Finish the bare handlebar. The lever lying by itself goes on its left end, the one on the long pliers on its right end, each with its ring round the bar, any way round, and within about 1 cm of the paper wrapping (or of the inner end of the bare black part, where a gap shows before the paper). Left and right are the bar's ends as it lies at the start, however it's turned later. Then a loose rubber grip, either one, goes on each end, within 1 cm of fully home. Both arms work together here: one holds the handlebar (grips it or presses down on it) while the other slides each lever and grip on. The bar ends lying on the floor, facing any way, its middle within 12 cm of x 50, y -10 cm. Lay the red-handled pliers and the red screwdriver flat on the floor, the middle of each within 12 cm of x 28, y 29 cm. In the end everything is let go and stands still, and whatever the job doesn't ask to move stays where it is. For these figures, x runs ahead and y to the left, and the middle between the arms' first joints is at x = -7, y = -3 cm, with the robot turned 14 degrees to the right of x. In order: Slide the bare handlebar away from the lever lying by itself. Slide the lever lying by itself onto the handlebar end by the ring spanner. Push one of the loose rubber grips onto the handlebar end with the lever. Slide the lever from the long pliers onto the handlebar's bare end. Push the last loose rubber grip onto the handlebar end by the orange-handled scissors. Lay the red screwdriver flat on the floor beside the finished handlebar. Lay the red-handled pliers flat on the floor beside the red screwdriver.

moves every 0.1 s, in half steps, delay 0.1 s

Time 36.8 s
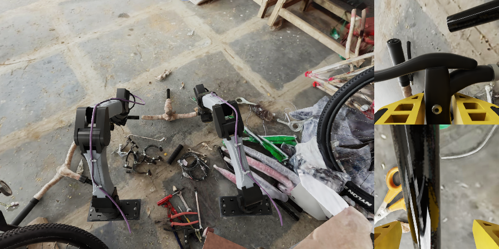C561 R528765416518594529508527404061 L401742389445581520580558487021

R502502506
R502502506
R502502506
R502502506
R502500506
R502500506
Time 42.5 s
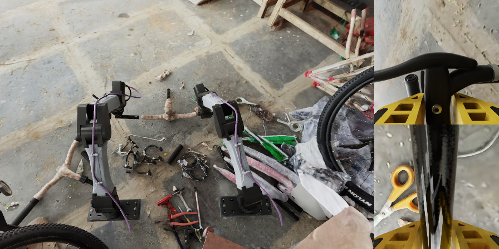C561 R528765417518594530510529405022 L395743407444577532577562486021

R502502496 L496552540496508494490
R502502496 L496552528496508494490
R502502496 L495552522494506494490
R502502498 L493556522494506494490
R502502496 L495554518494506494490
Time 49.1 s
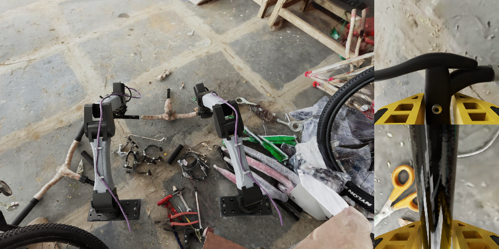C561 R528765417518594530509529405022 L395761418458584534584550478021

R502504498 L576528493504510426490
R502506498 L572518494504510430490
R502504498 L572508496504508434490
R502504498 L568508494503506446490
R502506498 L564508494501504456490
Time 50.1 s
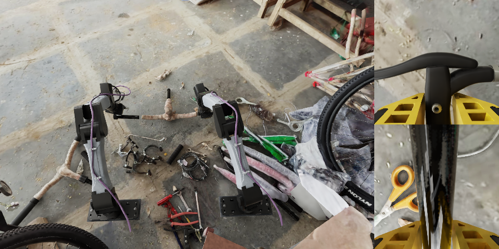C561 R528765417517594530509529405022 L399762418493592538597516479021

R502504498 L570506496497506486490
R502504498 L568506494497506486490
R502504498 L568506494497506486490
L568506494497506484490
L568506494497506484490
L568506494497506484490
L568506494497506484490
R502504498 L568506494497506484490
L568506494497506484490
R492502498500498504490 L564492498497506486490
R484502499500496506490 L558478501499508486490
R474502500500494508490 L570480502497506486490
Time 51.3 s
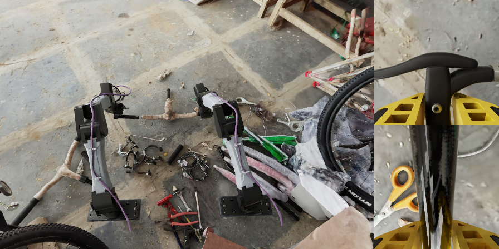C561 R528765417517594530509529405022 L399762418493592538597516480021

R466500500501492510490 L584482503497506486490
R466500500501492510490 L599488506495506486490
R466500500501492510490 L613494507495506484490
R466498500501492510490 L629502508493506482490
R464496500502492508490 L643512507493506480490
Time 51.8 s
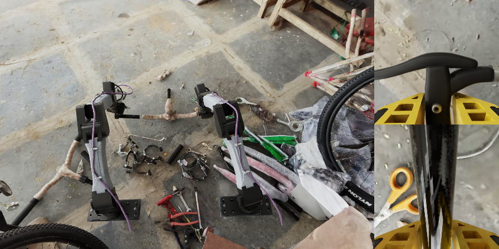C561 R529766417517594529508528404022 L401761418490593536596518480021

R462494500502492508490 L653522507493506476490
R456492501502490508490 L642522501492508474490
R452490501502490508490 L646528499492508472490
R452490503503488510490 L646530497490506473490
R450490503503488510490 L648532499490506473490
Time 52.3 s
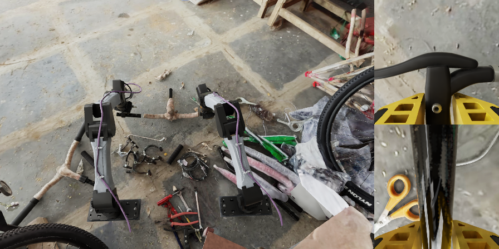C561 R531766417518594529506528404022 L411762420488593534596520480021

R450490503503488510490 L652534499490506473490
R450490503503488510490 L650534497490506473490
R448490503505486510490 L642530493492506474490
R448490505505486510490 L628526492492506474490
R446490503505486510490 L614524491492506474490
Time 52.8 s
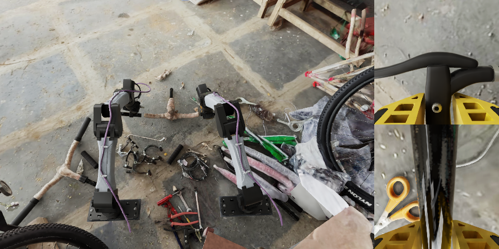C561 R531766417518594528505528404022 L422765422489594531596518480021

R454490505502488508490 L592522490493504480490
R458490505502488506490 L581522489495504484490
R464490504502488506490 L577524489495504488490
R470490504502490504490 L574526490495504490490
R476490503502490502490 L568528490496502494490
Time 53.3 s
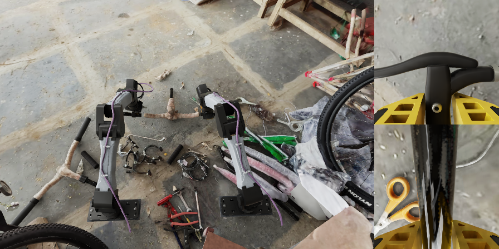C561 R531767417519594528505528404022 L424765422489595530596517480021

R480490503502492500490 L559526488496502494490
R478490503502490500490 L545522489496502494490
R474492502502490502490 L533520490496500494490
R474492502502490502490 L527518490496500494490
R474490502502490502490 L527518490496500494490
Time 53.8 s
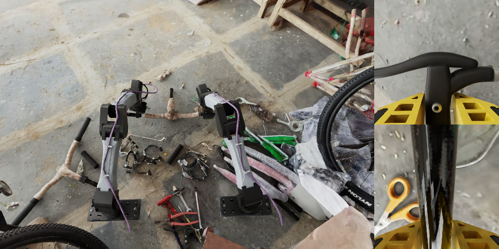C561 R531766417519594528506528404022 L429767422489595530596517479021

R476490501502492502490 L525518490496500494490
R474492502502490502490 L527518488496500494490
R474490502502490502490 L527518488496500494490
R474490502502490502490 L525518490496500494490
R474492502502490502490 L525518488496500494490
R476492501502492502490 L525518488496500494490
R474492502502490502490 L527518488496500494490
R474492502502490502490 L525518488496500494490
R474492502502490502490 L525518488496500494490
R476490501502492502490 L527518488496500494490
R474490502502490502490 L527518488496500494490
R478492503502492502490 L525518488496500494490
R480492503502492502490 L525518488496500494490
R480492503502492502490 L527518488496500494490
R480490503502492502490 L525518488496500494490
R480490503502492502490 L525518488496500494490
R480492503502492502490 L525518488496500494490
R480492503502492502490 L525518488496500494490
R480492503502492502490 L525518488496500494490
R480492503502492502490 L525518488496500494490
R484492503502494502490 L520512493496502496530
R490492501500496500490 L512508495498502498530
R494492500500498500490 L504504498498502500524
R496492498500500500490 L496500496498502502500
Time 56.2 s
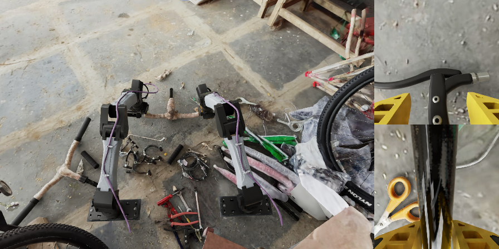C561 R531766417519594529506528404022 L430767422490595530597517480048

R496492498 L495466490
R494492498 L497430484
R494492498 L482408467498494502500
R494492498 L467384452500486502500
R494492498 L438382436504474502500
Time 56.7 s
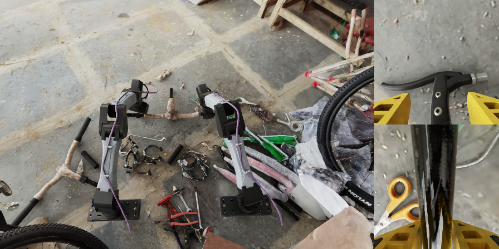C561 R531766417519594529506528404022 L430764420490595529597516480049

R494492498 L415392427508462502500
R496492498 L391412418510452501505
R496492498 L377426423514448505505
R496492498 L375434425516446507505
R496492498 L379434427517448509500
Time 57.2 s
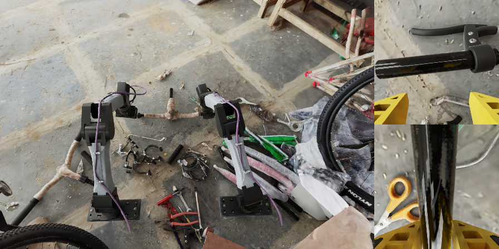C561 R531766417519594529506528404022 L418753404487596525599514498053

R496492498 L381438427519448511500
R496492498 L379442425519446511500
R496492498 L379450421519446511500
R498494498 L379456419517446513500
R498492498 L379462417517448513505
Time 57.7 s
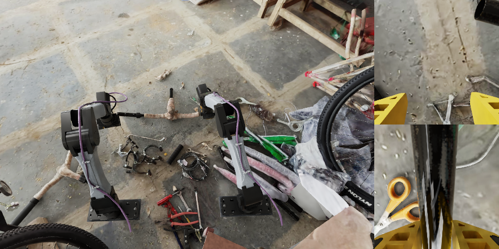C561 R531766417519594529506528404022 L396749386477595522593514534055

R500492500 L381466415515448515505
R500492500 L381472413515448515500
R500492500 L381478413515448515500
R498494500 L385486415513450515500
R498492500 L389490417513452515500
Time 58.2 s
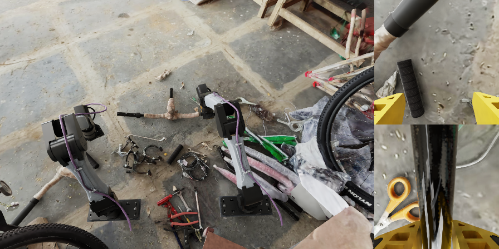C561 R531766417519594529506528404022 L376750369469593517577514562059

R500492500 L408496431511460517500
R500492500 L425504444509468515500
R500492500 L450510467507480516500
R500492500 L468520476505488512500
R500492500 L483526477501492510500
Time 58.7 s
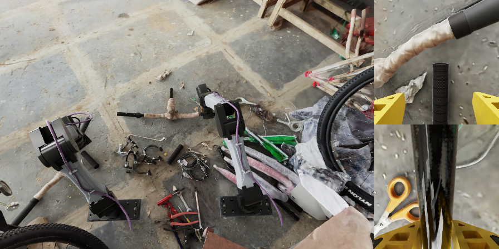C561 R531766417519594529506528404022 L362753360462591516562513577059

R500492500 L488524475496492506500
R500492500 L487512477496492506500
R500494500 L485502479496492506500
R498494500 L487500479496492506500
R500494500 L487500477494492506500
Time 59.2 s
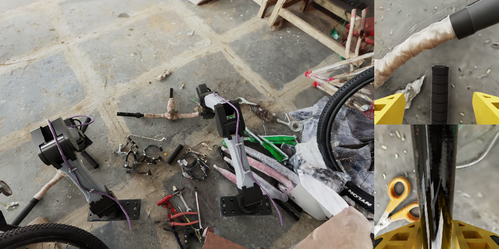C561 R531766417519594529506528404022 L361757360461590517562512578059

R500494500 L486500475494494506500
R500494500 L488500475494494506500
R500494500 L488500475494494506500
R500494500 L488500475494494506500
R500494500 L488502473494494504500
R500494500 L488502473494494504500
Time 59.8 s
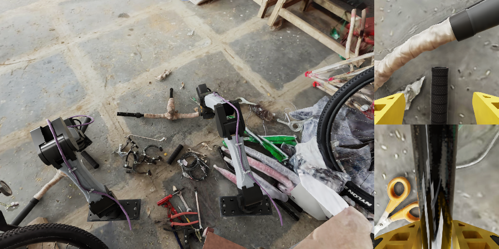C561 R531766417519594529506528404022 L361757360460590518561512578059

R500494500 L490502473494494504500
R500494500 L490502475494494504500
R500494500 L490502475494494504500
R500494500 L492502474492494504500
R500494500 L492502474492494504500
R500494500 L492502474492494504500
R500494500 L492502474492494504500
R500494500 L492502474492494504500
R500494500 L493502476494494504500
R500494500 L495502478496496502500
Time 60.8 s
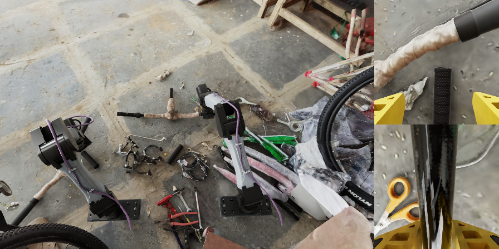C561 R531766417519594528506528404022 L360757359459590517560513579059

R500494500 L497500486
R500494500 L498498494
R500494500 L498496498
R500496500 L498496498
R500496500 L498496498
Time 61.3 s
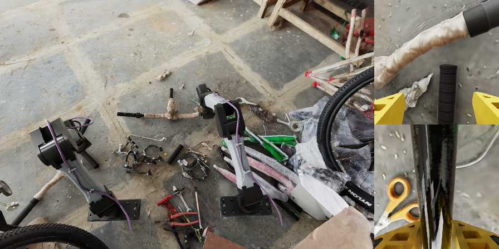C561 R531766416519594528506528404022 L360757357459590514559515579059

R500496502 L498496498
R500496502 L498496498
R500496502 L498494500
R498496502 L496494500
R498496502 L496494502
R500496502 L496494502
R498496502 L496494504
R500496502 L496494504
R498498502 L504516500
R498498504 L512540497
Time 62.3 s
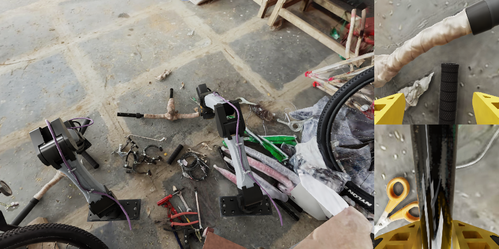C561 R532766416519594528506527404022 L360758356458590514559515579059

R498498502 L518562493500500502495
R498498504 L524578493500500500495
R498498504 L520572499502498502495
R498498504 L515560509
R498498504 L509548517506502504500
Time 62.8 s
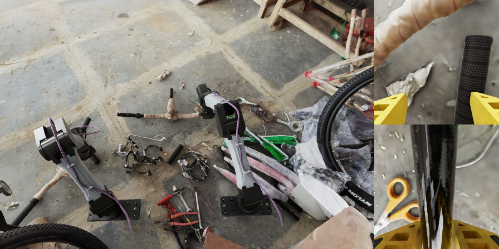C561 R532766416519594528506527404022 L363770352459591511557516580054

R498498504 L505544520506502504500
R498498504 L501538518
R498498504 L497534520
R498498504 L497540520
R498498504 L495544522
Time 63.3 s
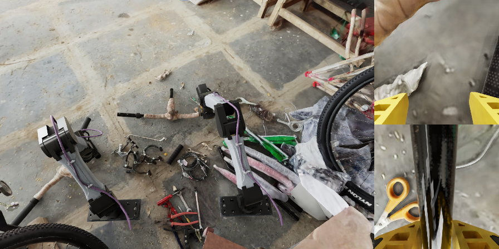C561 R532766416519594528506527404022 L363776352459590512557516581053

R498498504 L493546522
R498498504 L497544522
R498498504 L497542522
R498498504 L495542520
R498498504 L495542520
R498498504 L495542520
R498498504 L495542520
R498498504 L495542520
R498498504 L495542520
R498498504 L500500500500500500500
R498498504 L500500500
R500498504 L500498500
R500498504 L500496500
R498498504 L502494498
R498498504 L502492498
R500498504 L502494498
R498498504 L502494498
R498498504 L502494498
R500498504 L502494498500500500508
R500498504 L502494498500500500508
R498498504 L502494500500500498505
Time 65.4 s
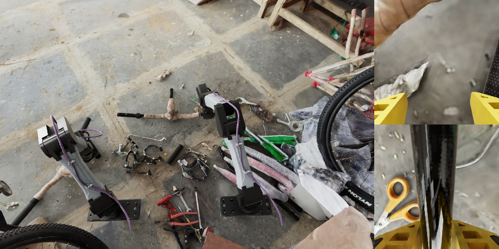C561 R532766416519594528506527404022 L363775352458590511557516581057

R498498504 L504494504
R498498504 L504496504
R498498504 L506496504
R498498504 L504496504
R498498504 L504496504
R498498504 L504472504
R500498504 L504450504
R500498504 L505428510502504498500
R498498504 L503416516
R498498504 L506420536504510502500
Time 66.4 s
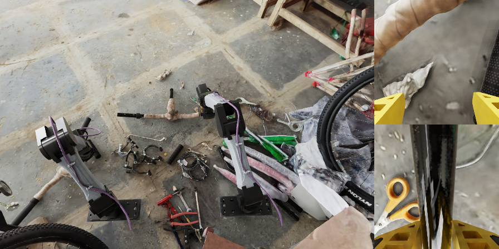C561 R532766416519594528506527404022 L362769352457589512556516581059

R498498504 L511432551504516502500
L511436577506524506500
R498498504 L510430606511530509500
R498498504 L508436606511532511500
L506444594511528511500
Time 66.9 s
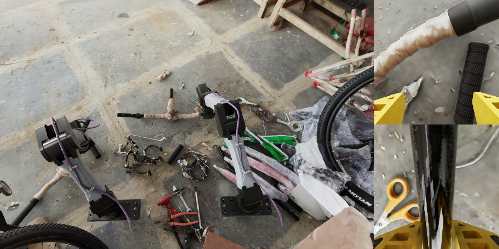C561 R532766416519594528506527404022 L362761360455588518560515579059

R498498504 L506466562506522508500
L507482544504518504500
L506490534504514502500
L506492534504512502500
L506492534504512502500
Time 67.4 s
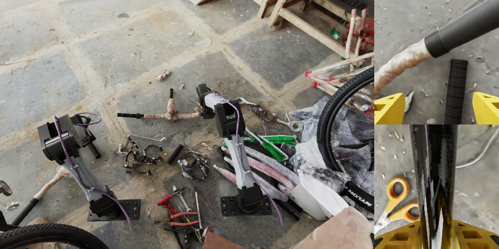C561 R532766416519594528506527404022 L362757368453585524566515574059

L506490534504512502500
L506490534506512502500
L506490534506510502500
L506490534506510502500
L508492532504510502500
L508492532504510502500
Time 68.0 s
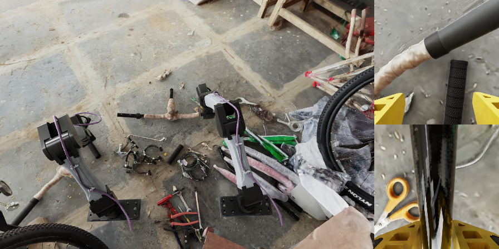C561 R532766416519594528506527404022 L362757368453585524566515573059

L508492532504510502500
L506492532504510502500
L506492532504510502500
L506494528504510502500
L505496522504508500500
L505498520502508500500
L505498520502508500500
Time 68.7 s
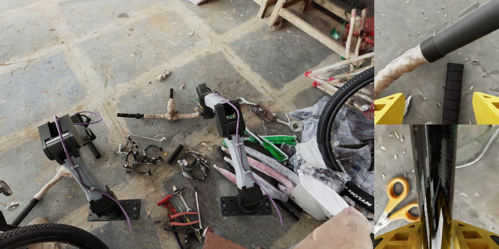C561 R532766416519594528506527404022 L363756370453584526567515572059

L505498520502508500500
L505498518502506500500
L505498520502506500500
L505498518502506500500
L505498520502506500500
L505498518502506500500
L505498518502506500500
L505498518502506500500
L505498518502506500500
L505498518502506500500
L505500516502506500500
L505502510
L504502506
L502500506
L502500506
